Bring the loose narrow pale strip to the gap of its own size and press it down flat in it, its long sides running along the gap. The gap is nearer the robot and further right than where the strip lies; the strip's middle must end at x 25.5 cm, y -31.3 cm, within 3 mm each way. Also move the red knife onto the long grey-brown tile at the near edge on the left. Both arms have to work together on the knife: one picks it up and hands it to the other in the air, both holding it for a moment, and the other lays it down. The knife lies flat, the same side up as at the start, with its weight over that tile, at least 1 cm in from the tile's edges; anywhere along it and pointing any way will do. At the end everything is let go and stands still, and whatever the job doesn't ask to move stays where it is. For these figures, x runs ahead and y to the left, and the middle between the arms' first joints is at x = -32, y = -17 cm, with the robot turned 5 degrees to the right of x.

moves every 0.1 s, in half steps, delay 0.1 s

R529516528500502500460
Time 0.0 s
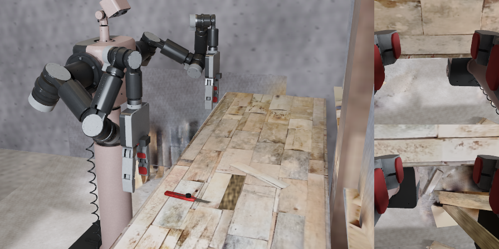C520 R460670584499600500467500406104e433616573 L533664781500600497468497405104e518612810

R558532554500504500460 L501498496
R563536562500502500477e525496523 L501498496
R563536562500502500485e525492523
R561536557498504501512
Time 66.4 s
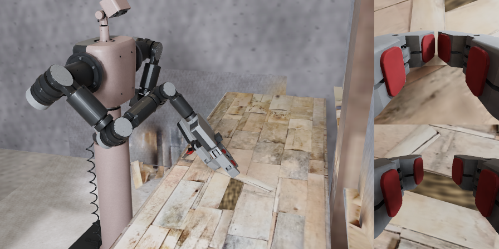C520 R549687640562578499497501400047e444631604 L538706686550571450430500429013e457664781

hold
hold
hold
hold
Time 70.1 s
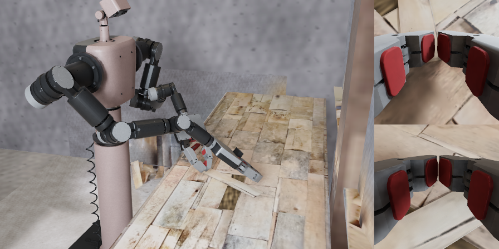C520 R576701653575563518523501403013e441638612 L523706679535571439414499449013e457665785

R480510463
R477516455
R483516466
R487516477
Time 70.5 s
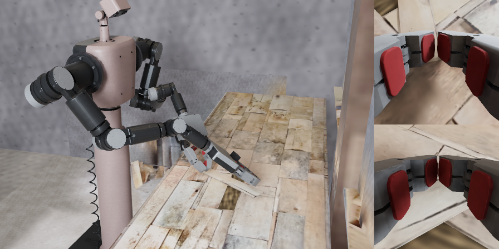C520 R572704645575564518522501403013e438641607 L523706679535571439414499449013e457665785

R494514489
R499510498
R500508500
R500508500
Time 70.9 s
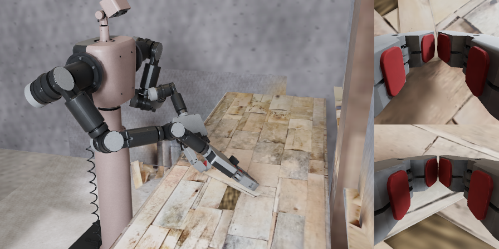C520 R571706643575564518522501403013e436642605 L523706679535571439414499449013e457665785

R500504500
hold
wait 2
R495502493 L506500504
R490504484 L512500509
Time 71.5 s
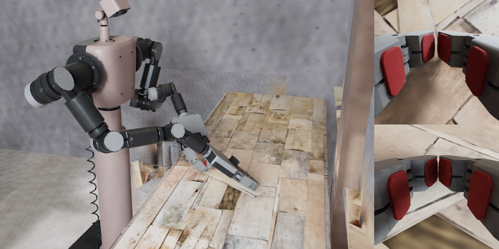C520 R571706643575563518522501403013e435643604 L523706679535571439414499449013e458665785

R484504474500498500500 L524500515500498500500
R479504465 L534502518e508498499
R473506461498498501500 L538502516502498499500e511498496
R471504461 L541500513
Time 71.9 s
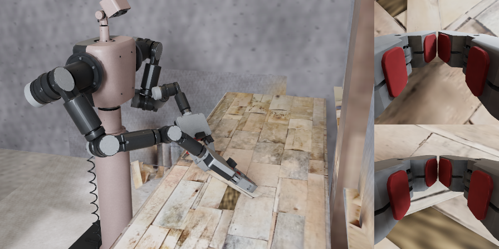C520 R567706637575563519524501403013e432644598 L529706682536571439414500449013e460665785

R473504465500496500500e477498449 L542498510500496500500
R472504470e477494449 L543498508
R471504468 L541500502
R473504472498498501500 L540502500
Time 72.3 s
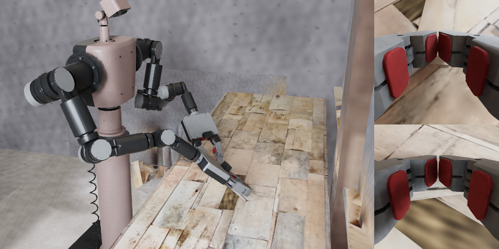C520 R561706630575563520525501403013e427644589 L538706684537571440415499447013e465663785

R477504478 L535498498500498500500
R481502483500496500500 L529498498
R487502488 L518500496e522496507
R494502489 L511500496e518498508
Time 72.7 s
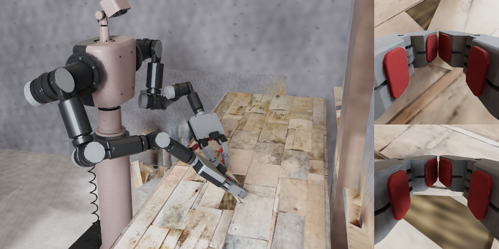C520 R558706627575563522527501404013e424644584 L544706683537571440416499446013e470662784

R497502497 L506500500
hold
Re504492494
Re504492494
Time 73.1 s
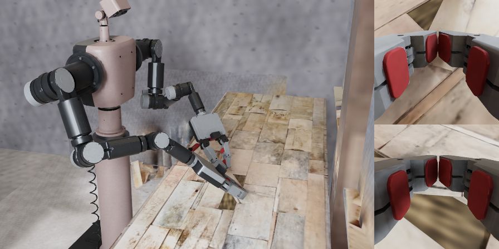C520 R557706626575563522528501404013e423644583 L545706683537571440415500447013e471662785

hold
hold
hold
R494502496 L508500499
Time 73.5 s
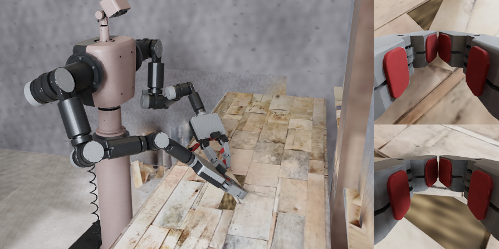C520 R557706626575563522528501404013e423643582 L545706683537571440415500447013e472661785

R488502491 L516498496
R478502487 L530498494
R472504482 L541498490
R471506483 L546498486
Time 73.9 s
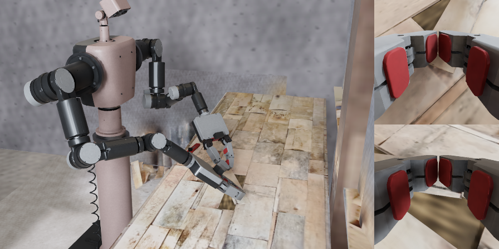C520 R553706624575563522528501404013e420644579 L550706682537571440415499447013e476659783

R469504484 L547498483
R470502487 L546496479
R471504489 L544498476
R473504490 L542500474e540474492
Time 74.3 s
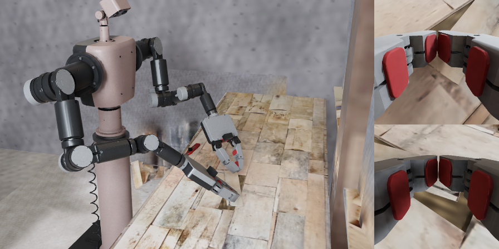C520 R547706621575563522528501404013e414645576 L560707677537571440416499446014e483654780

R476504492 L538498476e540472492
R480504492 L533498480
R485504493 L527498480
R490502495 L518498485
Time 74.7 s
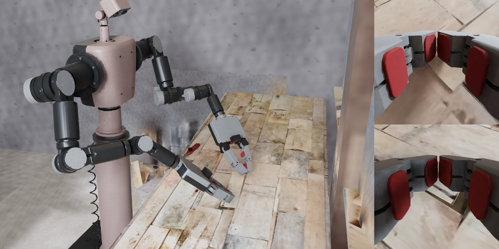C520 R543706620575563522528501404013e410645574 L567706672537571441416500446013e489649778

R494500496 L509498490
L502500495
hold
hold
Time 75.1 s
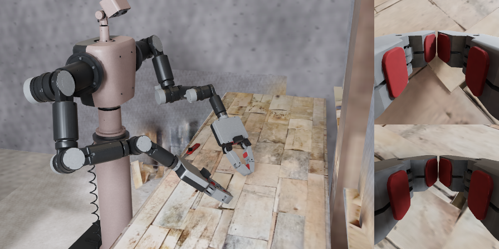C520 R542706619575563522528501404013e409645573 L568706671537571441416500446013e491647776

hold
R498502494 L498500494
R498502488 L498500488
R495502481 L495500481
R493502475 L493500475
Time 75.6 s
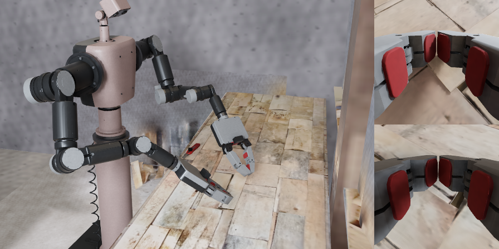C520 R542706617575563522528501404013e409644572 L568706669538571441416500446013e491647775

R494500479 L493500481
R497500486 L495500487e510494505
R499502492 L498500494e512496509
hold
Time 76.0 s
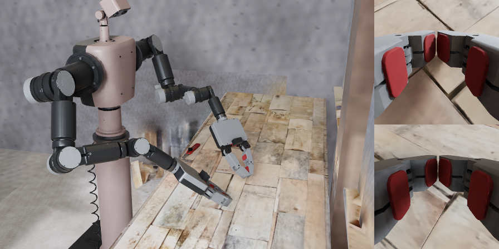C520 R541706614575563522528501404013e407643570 L567707666537571441416499446013e492645774

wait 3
R498502501 L498502501
R496502501 L494504502
R492502503 L491504503
R491502505 L487504505
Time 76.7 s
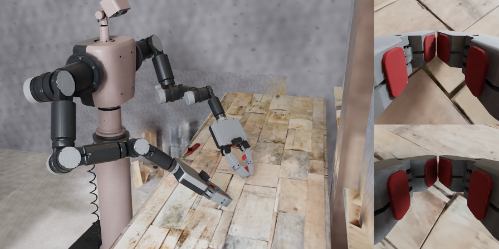C520 R541706614575563522528501404013e407643570 L566707666537571440415500447013e491646774

R494502502 L491504503
R496502501 L494502502
L496500501e507502512
L498502501e508500512
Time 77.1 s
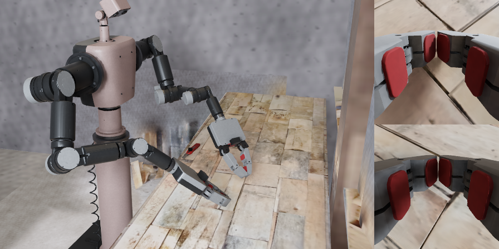C520 R540706614575563522528501404013e406643570 L565707667537571440416500446013e491647775

L501502502
hold
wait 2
R501498504 L501500504
R505494507 L505500507
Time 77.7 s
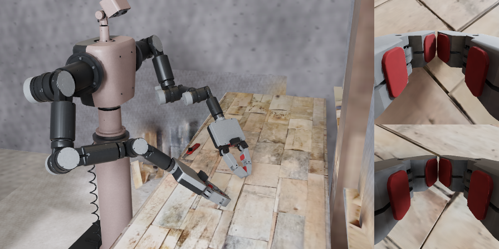C520 R540706614575563522527501404013e406643570 L565707667537571440416500446013e492647776

R505496507 L505500507
R504500505 L505500507
R503500503 L503500503
hold
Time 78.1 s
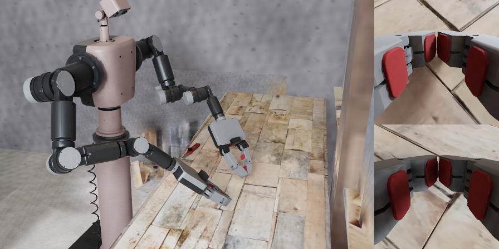C520 R540706615574563521527500404013e407644570 L565707668537571440415500447013e492647777

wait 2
R501500502
R499500504 L501500502
R499502504
R501502504 L501500502
hold
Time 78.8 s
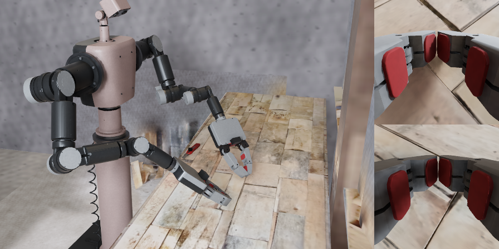C520 R541706615575563521528500404013e407644571 L565707668537571440416500447013e492647777

hold
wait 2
R503492503 L501490497
R508484504 L502484495
R502462499 L500462500500498500500
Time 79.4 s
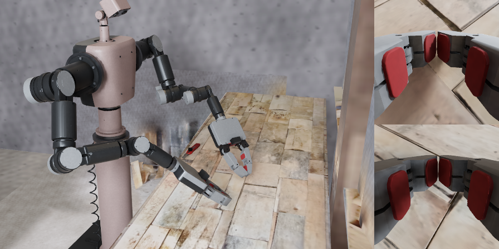C520 R541706615574564521527500404013e408642570 L565706668537572441415500447013e493647777

R494444494499500503500 L498442507500496500500
R472442474497504510500 L487442534503490503500
R451444458496506512500 L477446559506482506500
R444446452497504514500 L472446563506480506500
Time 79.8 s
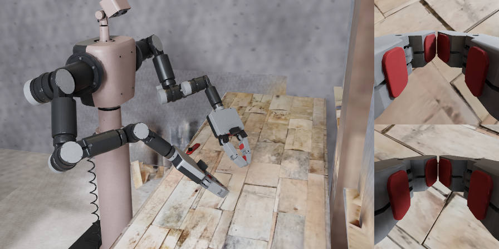C520 R535694611570569519525501403013e410634564 L563695677540575447421499439013e493646776

R444450450497504516500 L471448566506482506500e506496500
R444448450495506515500e494450472 L471450566506482506500e512490498
R443446448495506515500e494452477 L471448566506482506500
R444446452497504514500 L471450568506482506500
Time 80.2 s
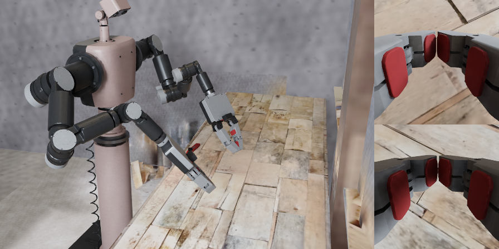C520 R521684601561578515522501402013e408622557 L556685692543580458431499428013e494644774

R446446449497506514500 L472448565506482506500
R472468470496504508500 L484468533503490503500
R498490494 L496490501
hold
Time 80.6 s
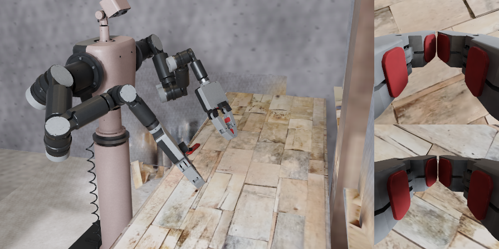C520 R514677594557582511519500402013e407613554 L553678701544582464437500423013e494641771

hold
hold
hold
hold
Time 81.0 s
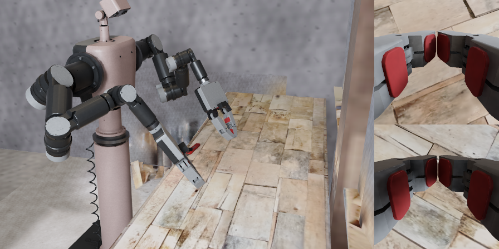C520 R514677594557582511519500402013e407613554 L553678701544582464437500423013e494641771

hold
hold
hold
hold
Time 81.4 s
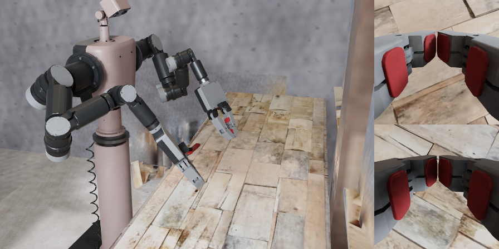C520 R514677594557582511519500402013e407613554 L553678701544582464437500423013e494641771

hold
hold
hold
hold
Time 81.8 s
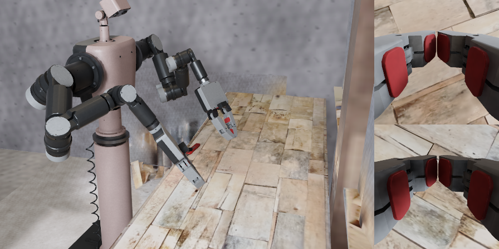C520 R514677594557582511519500402013e407613554 L553678701544582464437500423013e494641771

done
